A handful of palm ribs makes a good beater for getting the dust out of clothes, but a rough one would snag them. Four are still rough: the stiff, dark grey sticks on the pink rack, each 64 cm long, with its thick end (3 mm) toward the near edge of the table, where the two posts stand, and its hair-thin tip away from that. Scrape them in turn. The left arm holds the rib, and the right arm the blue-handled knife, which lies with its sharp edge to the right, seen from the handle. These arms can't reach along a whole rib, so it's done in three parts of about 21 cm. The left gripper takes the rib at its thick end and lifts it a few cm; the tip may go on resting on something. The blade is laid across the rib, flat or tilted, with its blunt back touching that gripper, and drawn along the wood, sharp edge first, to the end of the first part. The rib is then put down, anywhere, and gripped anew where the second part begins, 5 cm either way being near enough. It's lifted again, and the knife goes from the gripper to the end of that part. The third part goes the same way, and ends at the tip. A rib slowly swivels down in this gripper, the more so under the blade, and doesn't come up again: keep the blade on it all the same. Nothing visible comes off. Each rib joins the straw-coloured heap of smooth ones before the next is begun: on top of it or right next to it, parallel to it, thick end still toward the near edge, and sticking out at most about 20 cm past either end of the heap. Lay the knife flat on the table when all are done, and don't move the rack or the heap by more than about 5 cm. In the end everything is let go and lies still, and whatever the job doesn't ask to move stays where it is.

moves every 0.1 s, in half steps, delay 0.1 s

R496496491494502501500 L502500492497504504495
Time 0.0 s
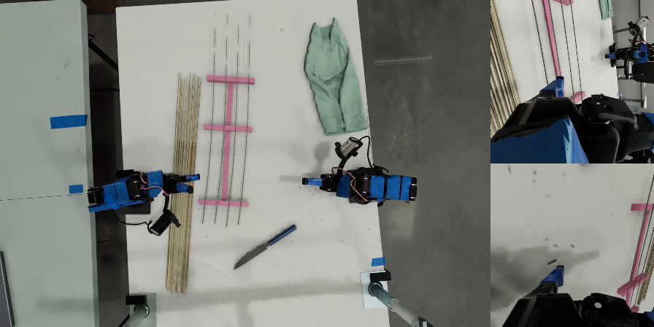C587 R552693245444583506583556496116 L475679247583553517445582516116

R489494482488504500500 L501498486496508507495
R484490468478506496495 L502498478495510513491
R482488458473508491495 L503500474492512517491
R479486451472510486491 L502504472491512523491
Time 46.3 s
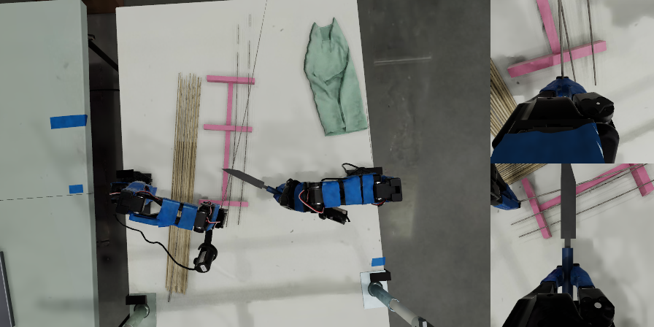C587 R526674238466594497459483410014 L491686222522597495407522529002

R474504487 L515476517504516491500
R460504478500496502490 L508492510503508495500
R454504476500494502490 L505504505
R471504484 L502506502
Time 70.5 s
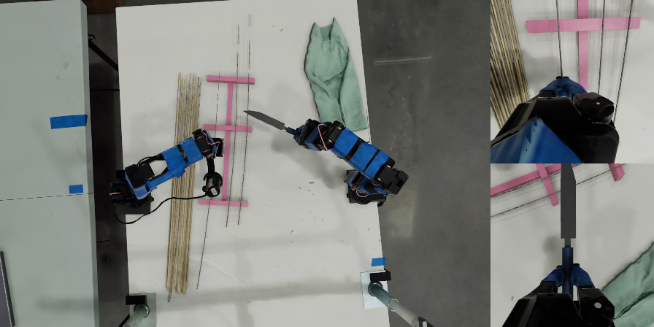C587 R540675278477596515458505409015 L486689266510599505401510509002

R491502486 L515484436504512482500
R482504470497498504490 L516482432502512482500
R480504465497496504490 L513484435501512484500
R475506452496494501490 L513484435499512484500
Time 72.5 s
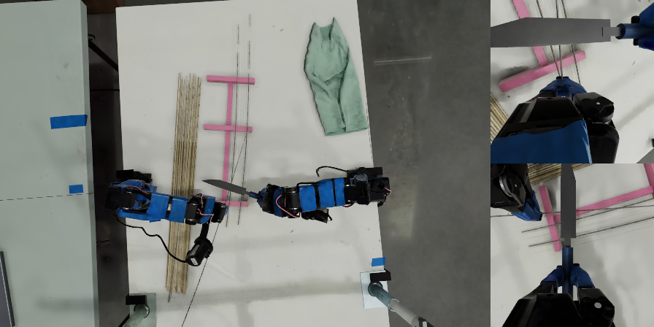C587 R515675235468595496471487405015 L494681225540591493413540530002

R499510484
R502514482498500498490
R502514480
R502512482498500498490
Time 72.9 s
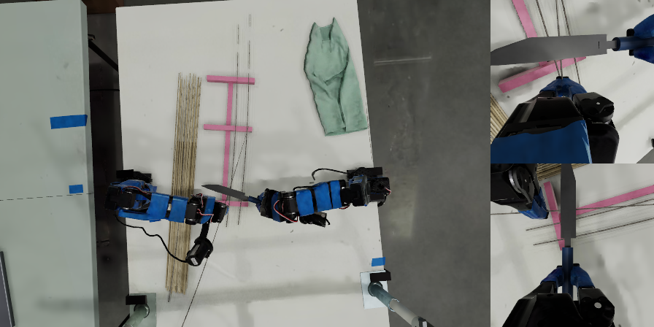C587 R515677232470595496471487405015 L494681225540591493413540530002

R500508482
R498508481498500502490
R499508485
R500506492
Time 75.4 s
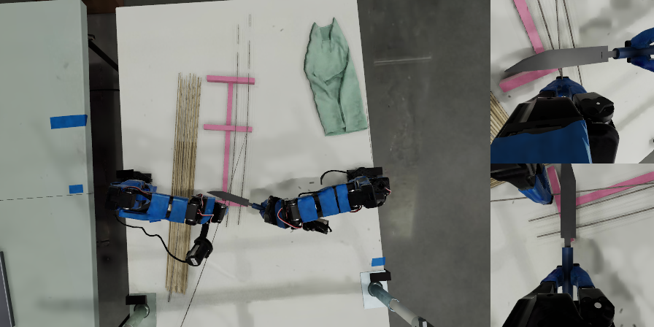C587 R518681229469595494469484406015 L494682225539592493413539530002

R522504572505510497490
R521504569505510497490
R520506571505510495490
R521508569505510495490
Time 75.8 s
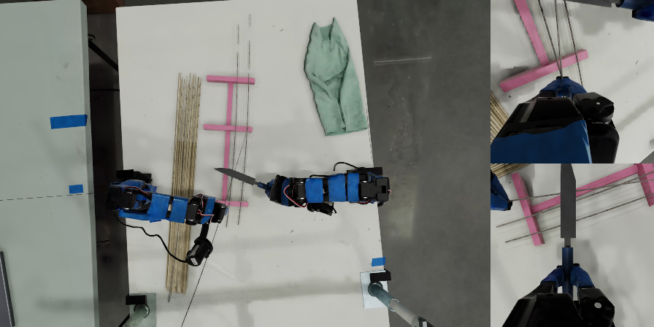C587 R522682243470596500463488408015 L494682225539592493413539530002

R521510569505512497490
R521510569505512497490
R523510570505510495490
R525512568505510497490
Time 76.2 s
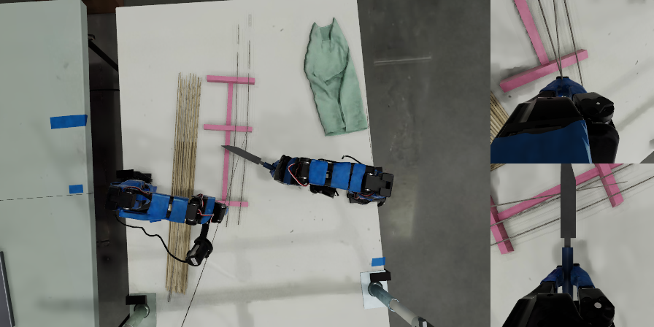C587 R525684256473596505457493410015 L494682225539592493413539530002

R527512567505512497490
R532510564505512497490
R534510564505510497490
R526486552503508496490
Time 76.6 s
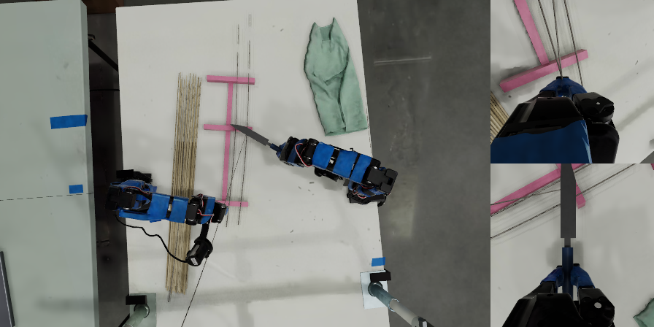C587 R531686269475596511451497413015 L494682225539592493413539530002

R518462540503506496490
R506464493500500500490 L484502517501496504500
R495478452496496501490 L468502536503492505500
R491482433494492501490 L453506550503488507500
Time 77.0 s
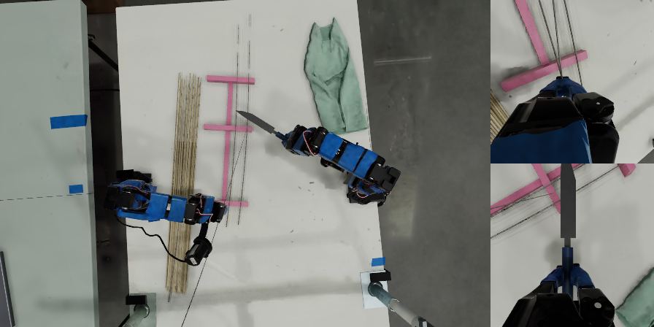C587 R533680273475596513448498414015 L492682227539592494413540529002

R492484429494492501490 L445510552504486509500
R494484438495494503490 L450510547504488509500
R492486437493494503490 L450510547504488509500
R491486435493494503490 L445512550504486509500
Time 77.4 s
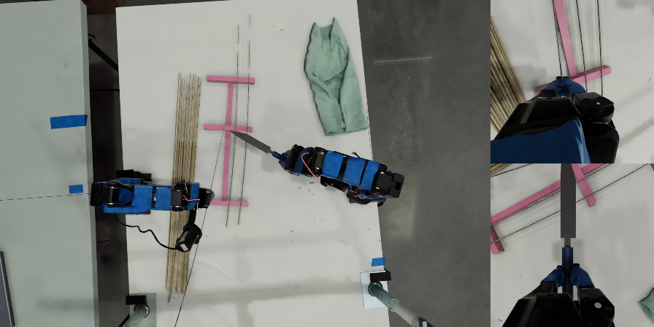C587 R530677259471596508452493413015 L483683236535594499409535522002

R490488437493492503490 L447512548504486509500
R490490441493492503490 L449518549504486509500
R492492439494492501490 L447524550506486509500
R494496448494494501490 L450522543504488511500
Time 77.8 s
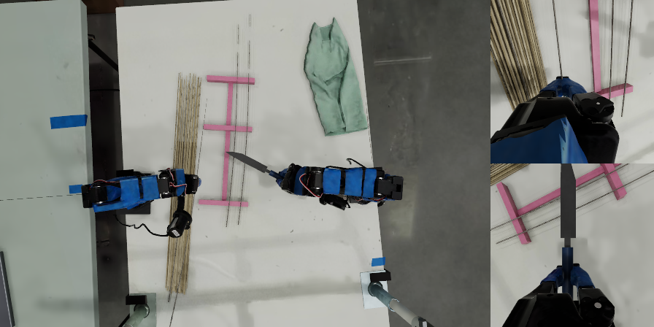C587 R528675247469595502456487411015 L473686246530595505405529515002

R496500458496496499490 L457526542504488509500
R495500464496496497490 L452538543504488509500
R496500479 L465530530503490507500
R502502492 L482526517501492504500
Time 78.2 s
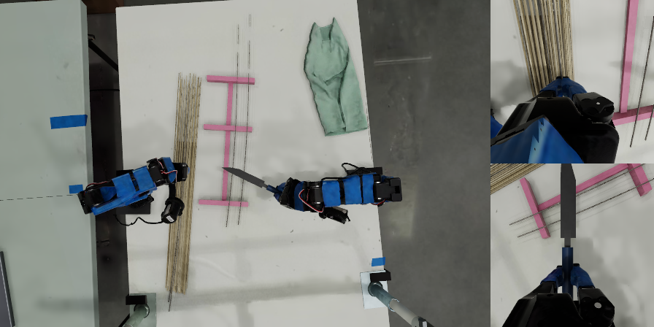C587 R526674238467594498459483410015 L464692254522597510403522509002

L488534510
L485528503499498506514
L484512499496498507510
R502504500 L498484491498500502508
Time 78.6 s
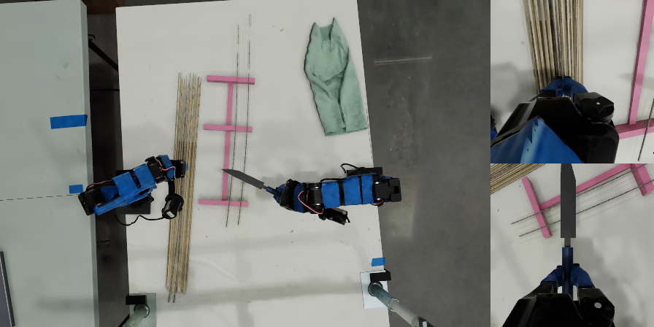C587 R526674238467594497459483410015 L463696256523597512403522507008

L509464484498502500500
L530466465494504499500
L541478449490506500500
L530490451491508504500
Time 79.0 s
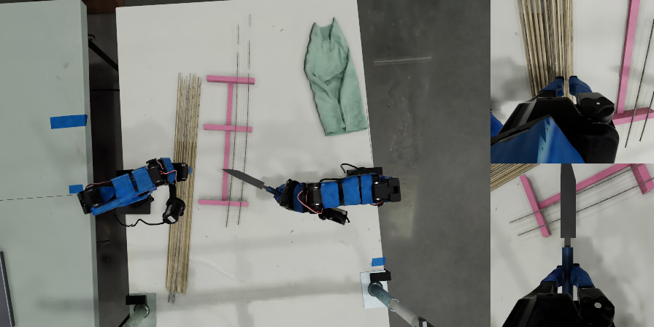C587 R526674238468595497459484410015 L466690252524597509403523506012

L531498449491508504500
L538504444491506504500
L543506439493506505500
L543506437493506505500
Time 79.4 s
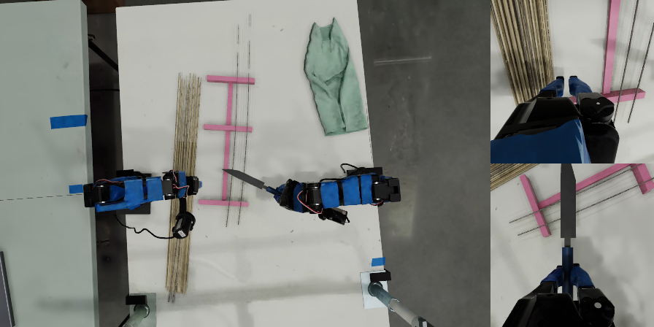C587 R526674238468595497459484410015 L473689241522598502403522507012

L541506437494506507500
L539508439496506507500
L538510442496506507505
L535508446498504508505
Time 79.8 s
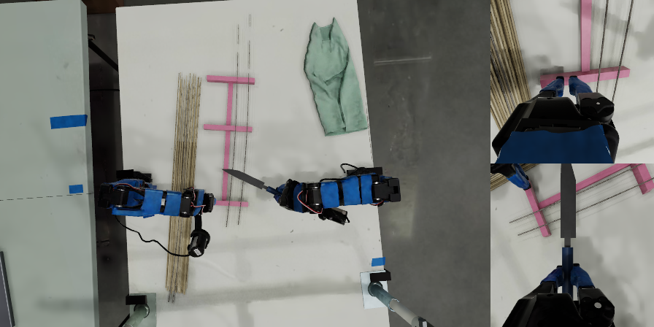C587 R526674238468595497459484410015 L483689230522598497403522508013

L526508454498504508500
L520508463501504506500
L508508479501502506500
L508508483
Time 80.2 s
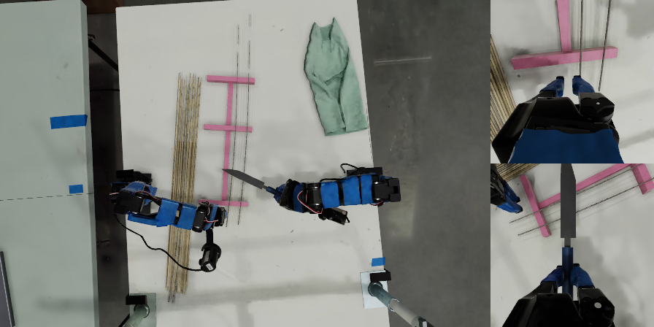C587 R526674238468595497459484410015 L489689222520598495403520510017

L508506481
L508506479
L506506483501502506500
L505506487501502506500
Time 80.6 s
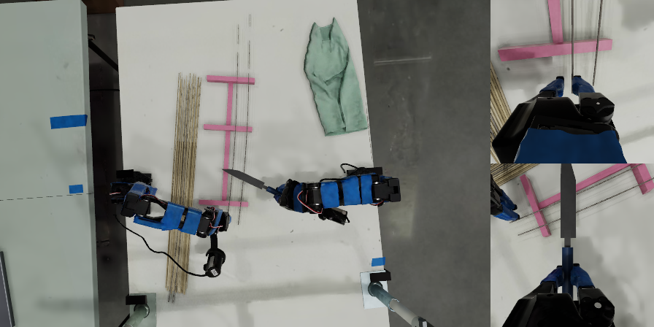C587 R526674238468595497459484410015 L492690218519598495402519510017

L505506487
L505506487
L504506489
L499506494
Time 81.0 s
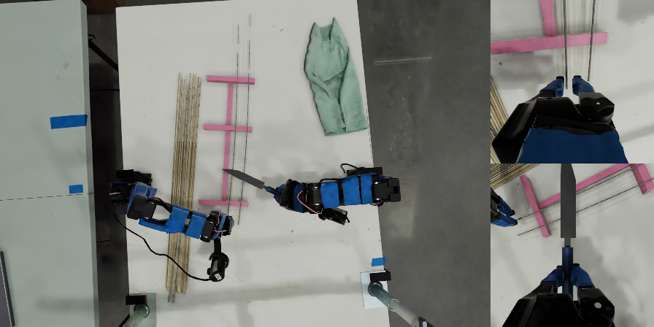C587 R526674238468595497459484410015 L494690216518598495402519510017

L496506497
L495506497
L495506497
L496504497
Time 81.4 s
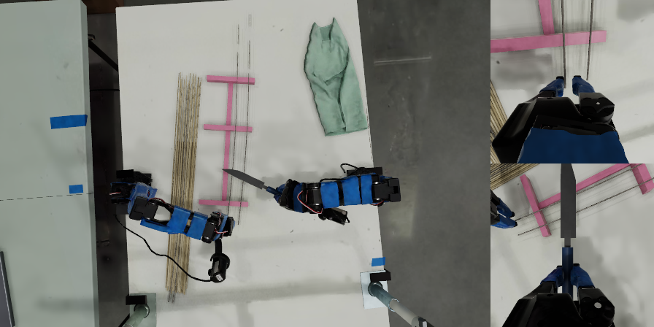C587 R526674238468595497459484410015 L494690216518598495402519510017

L494506499
L496502499
hold
hold
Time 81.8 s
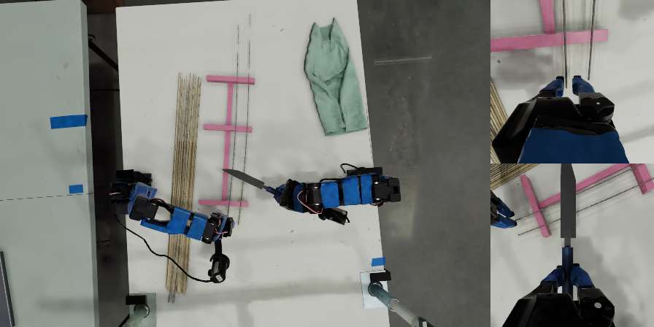C587 R526674238468595497459484410015 L494690215517598495402517510017

hold
L500514500
L500526500
L500528498
L500526500
L505514503500500498495
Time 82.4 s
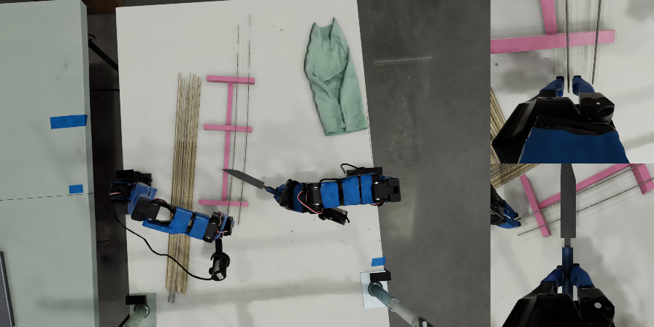C587 R526674238468595497459484410015 L493694215516599495402516510017

L509506506500498500495
L514500503500500498493
L516498501500500498495
L510498502500500500495
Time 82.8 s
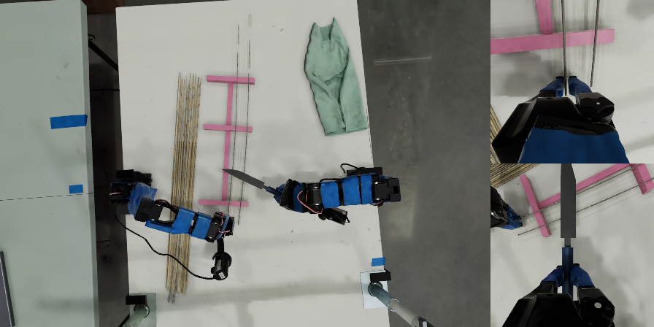C587 R526674238468595497459484410015 L495696215516599495402517510010

L504502503500500500495
L502500502500500498495
L501500504
L503498505
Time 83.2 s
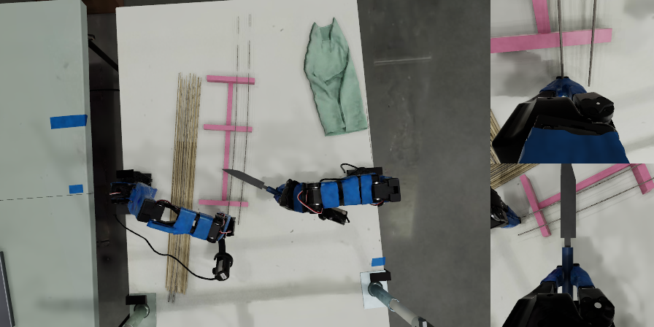C587 R526674238468595497459484410015 L495696215516599495402516510002

L501500504
hold
L503478507500502498506
L502456511501506496500
L500450518500516490500
L503452527501524484500
L499462536505524485500
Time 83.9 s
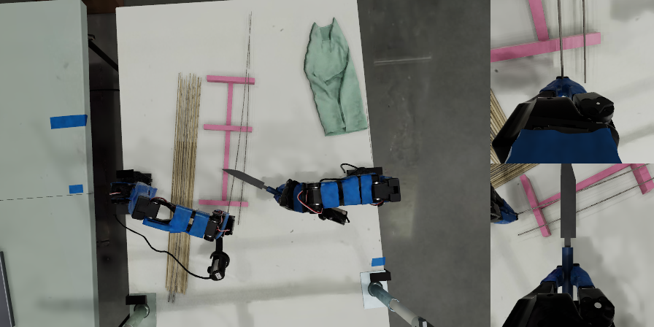C587 R526674238468595497459484410015 L495689217519598495404519519002

L499466536505526485500
R487502491500498500490 L498472530505520487500
R475504485500496500490 L501474525505516487500
R464506478500494500490 L501490515502508492500
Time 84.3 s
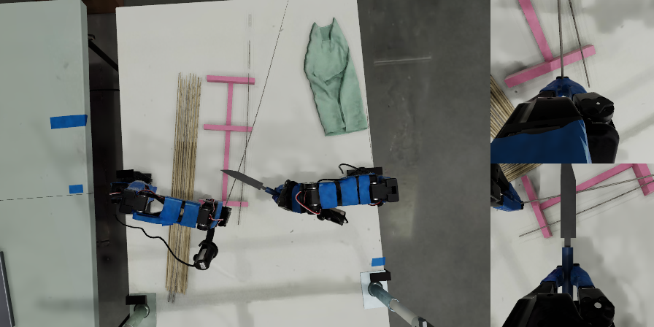C587 R525675237468595497460484410015 L493684224524597496410524536002

R458506475500494502490 L503500505
R471504484
R476504487500496500490
R475504485 L504498499
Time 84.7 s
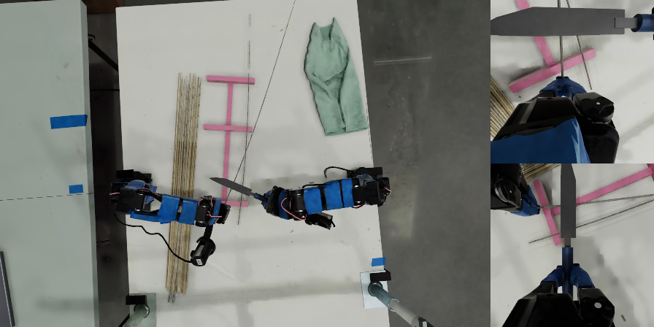C587 R517676233468595496463483409015 L493684225525597496411525538002

R475504485 L504498499
R486502491500498500490 L502496500
R494504489
R499504485498498502490
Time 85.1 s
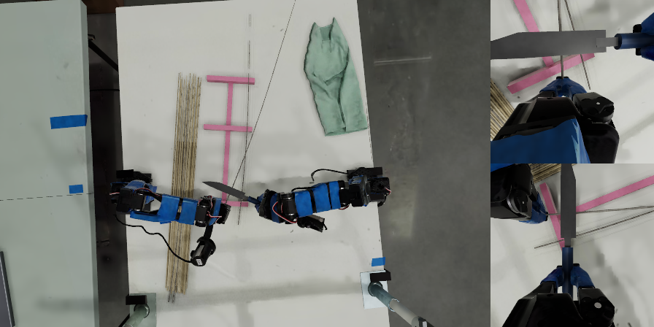C587 R514677231469595495464484408015 L494684225526596496411526538002

R499508485
R499508485497500504490
R497504485497502505490
R499502485
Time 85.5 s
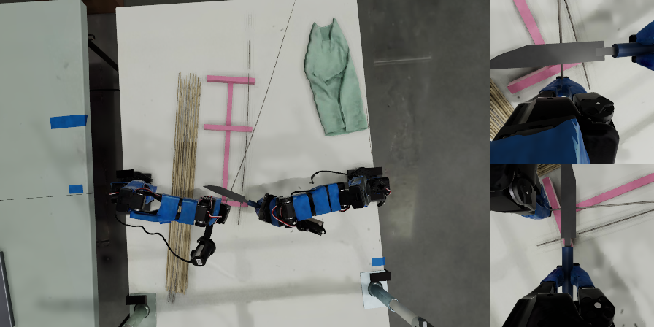C587 R514679228471595494464483408015 L494684225526596496411526538002

R496498491
R497496495
R498496498
R496498499
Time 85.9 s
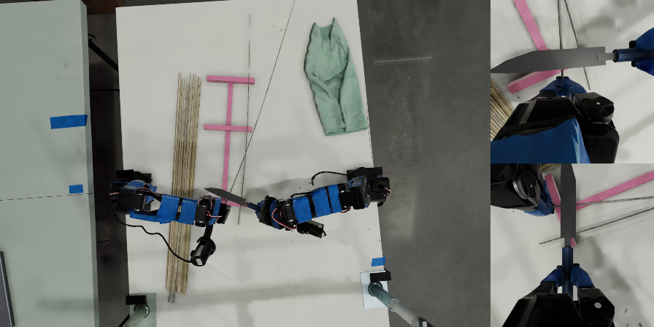C587 R514680227470595494464483408015 L494684225526596496411526538002

R496496499
R498496498
hold
hold
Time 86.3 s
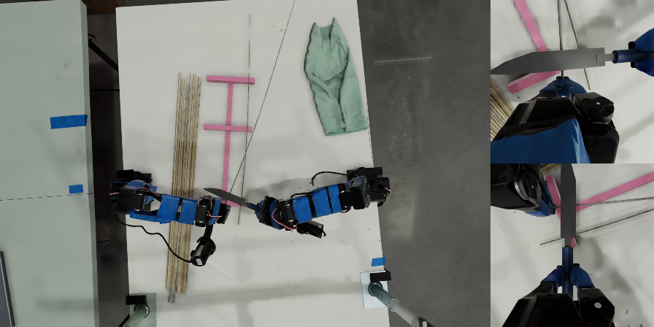C587 R514680227469595493464482409015 L494684225526596496411526538002

hold
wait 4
R500514490498500500490
R500530478
R506524471496498497490
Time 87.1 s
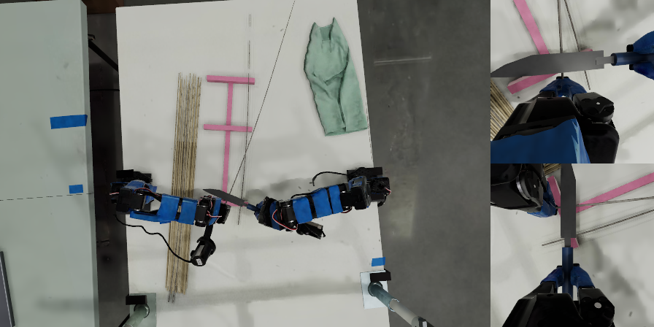C587 R514681225468594493464481409015 L494684225526596496411526538002

R507508467496500499490
R507506477
R504504489
R512502513
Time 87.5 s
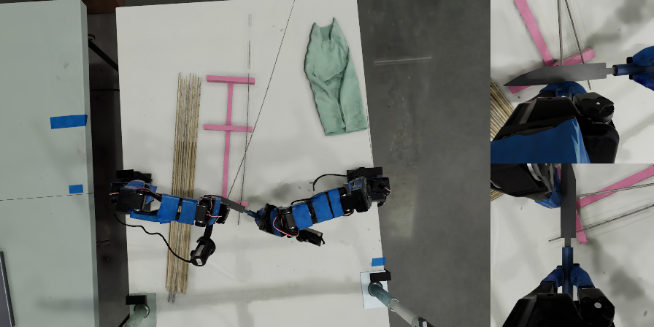C587 R514682221467594491462478410015 L493684225526596496411526538002

R517502538505498497490
R525498560507502495490
R526498573507506495490
R517500548505506497490
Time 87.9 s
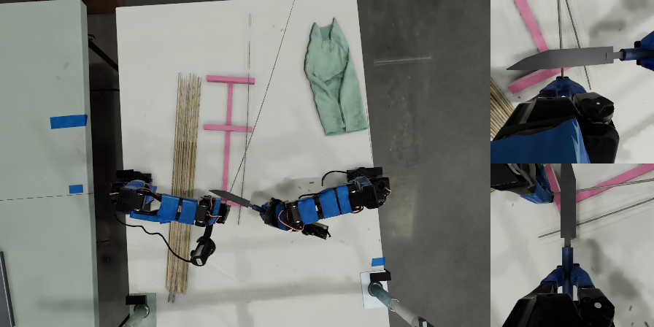C587 R518682227469595493463481409015 L493684225526597496411525538002

R516502544505506497490
R523504560505508495490
R528504575507510495490
R528504573507510495490
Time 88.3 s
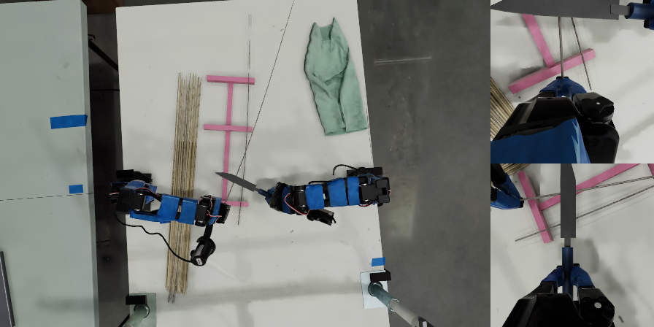C587 R522682238469595498459485410015 L493684226526597496411525538002

R528506573507510493490
R528508573507510493490
R526508573507510495490
R526508573505510495490
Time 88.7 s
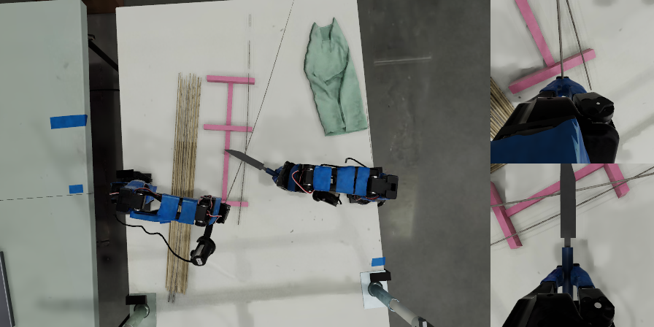C587 R527683252472596504454490412015 L493684226526597496411525538002

R528510571506510493490
R531510570506508493490
R525488556505506495490
R518464544503506496490
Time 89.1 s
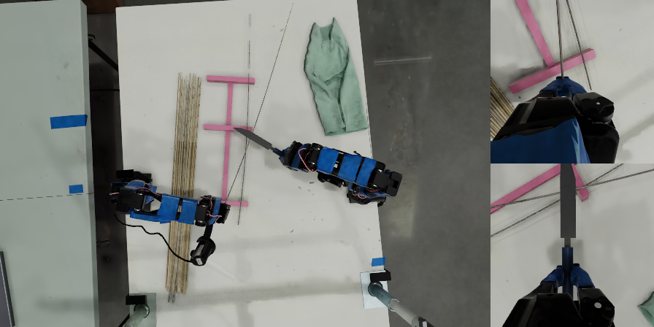C587 R532684265475597509449495414015 L493684226526597496411525538002

R509456504502494498490 L486492491497494504500
R506462471502482500490 L473482484496488507500
R508476461500480498490 L459474479494480511500
R510488463499482496490 L450472476493474515500
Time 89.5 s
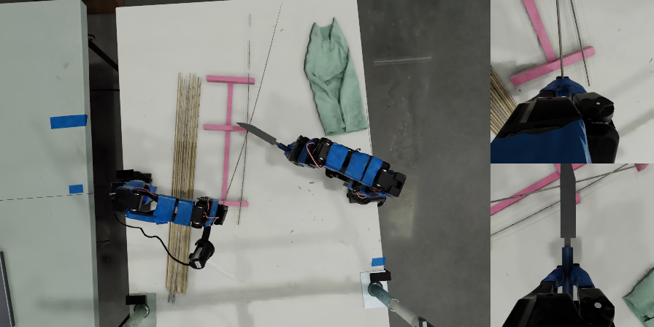C587 R534675265474596510454497411015 L490680224525597495408525529002

R508498481499490496490 L447478471495474515500
R506502493499496496490 L446488465496474518500
R504502499 L461524459500486520500
R504502499 L480552457504498519500
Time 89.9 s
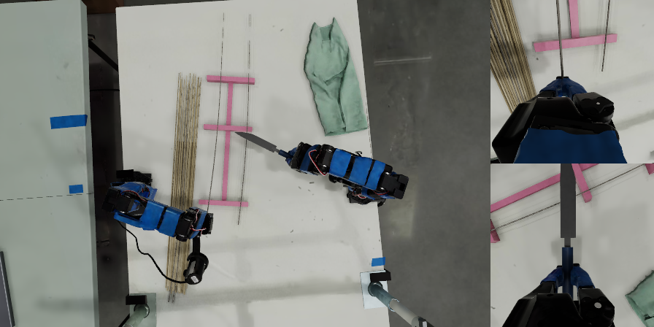C587 R535675262474596509457497410015 L482677219517598495402517512002

R504502499 L487558465506500520500
R504502499 L488560467507502518500
L491566463507504516500
L491550474507504514500
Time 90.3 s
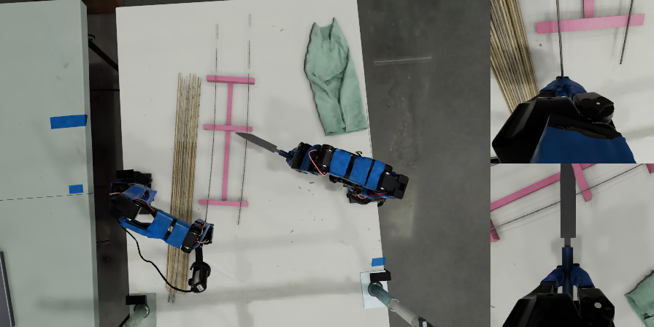C587 R535675262475596508457497410015 L480688211507600498401507512002

L493538486504502509500
L496536489
L491526492503500505514
L486510497503500505511
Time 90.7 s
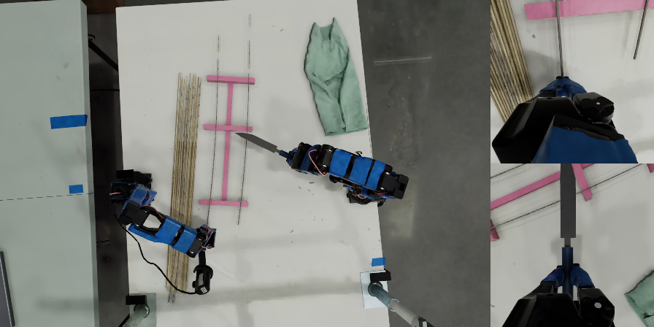C587 R535675262475597508457497410015 L480695208504600499401504513003

L491486513502498502509
L495468525
L502470549
L505484568502496502500
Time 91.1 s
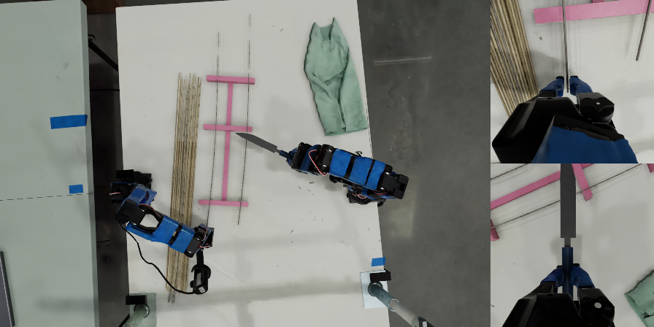C587 R535675262476597508457497410015 L479692210504600500401504513013

L501492567502494502500
L501498567502494502500
L501502574
L500504580502494502500
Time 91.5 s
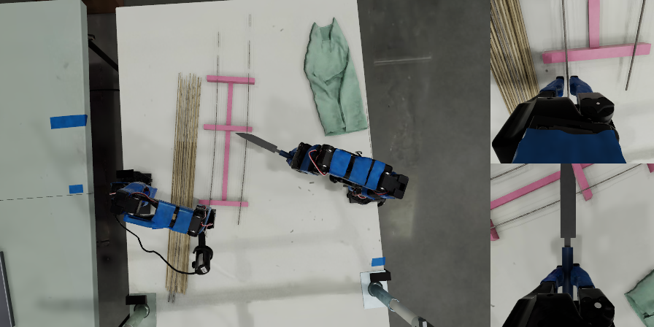C587 R535675262476597508457497410015 L480690223503600500401503512013

L500502549500494502500
L500502549500494502500
L502504562
L503504578500492502500
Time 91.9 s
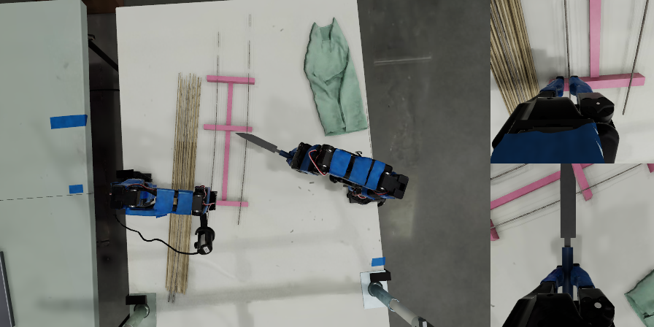C587 R535675262476597508457497410015 L481690235502600500401502511013

L500504549500494502500
L498506549499494504500
L501506555
L498506559499494504500
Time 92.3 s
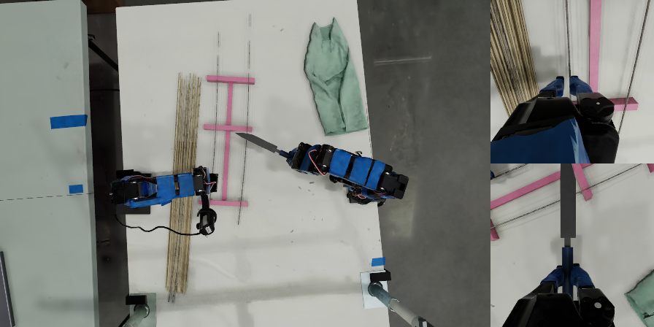C587 R535675262476597508457497410015 L482690246503600501400503509013

L496504548499496506500
L496504528
L496506522499498504505
L496506522499498504505
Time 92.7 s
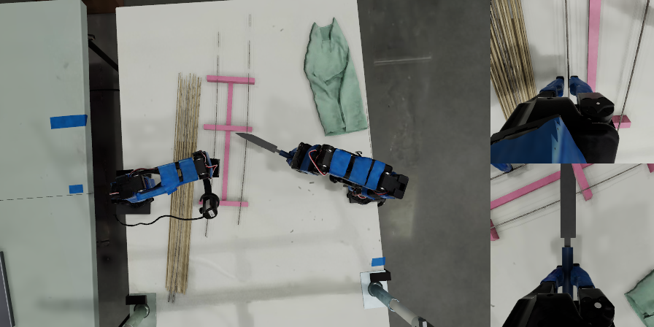C587 R535675262476597508457497410015 L483690254504600501400503507014

L495504524
L496504520
L495506515
L495504515
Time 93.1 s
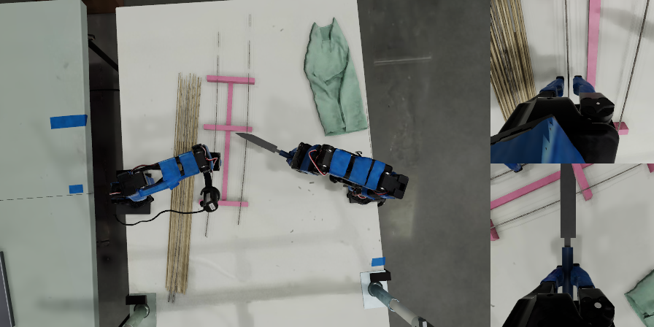C587 R535675262476597508457497410015 L483690258504600501400504506018

L495504513
L495504515
L494506509
L493504503
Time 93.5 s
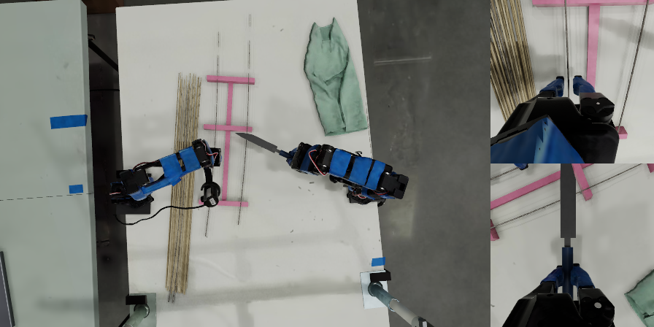C587 R535675262476597508457497410015 L483690261504600501400504506018

L494504499
L496504501
L496504501
L496504499
L496502499
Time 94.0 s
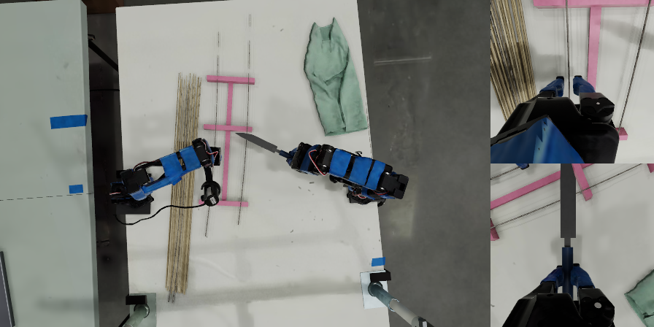C587 R535675262476597508457497410015 L483691261503600501400503506018

L496502499
hold
L502514498
L507526497
L505528495
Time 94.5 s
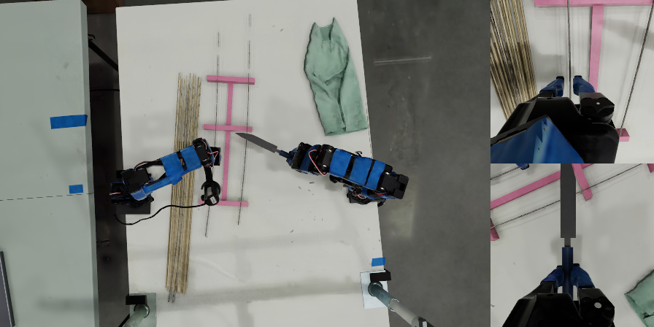C587 R535675262476597508457497410015 L483692261502600500400502506018

L501526496
L505516497500500500495
L509506496500500500495
L513500497500500500492
